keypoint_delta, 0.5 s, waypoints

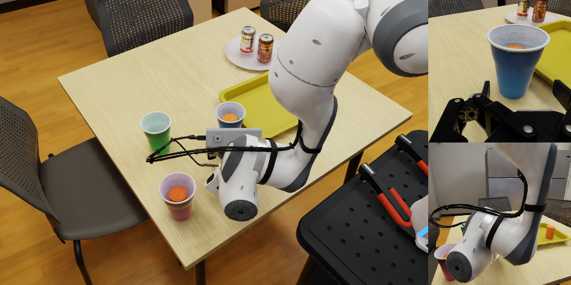R 43 767 694, -1 34 94, 100 0 1, 88. Camera 836, -1 75 66, 100 1 0

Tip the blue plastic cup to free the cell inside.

R499506500503501498494502499
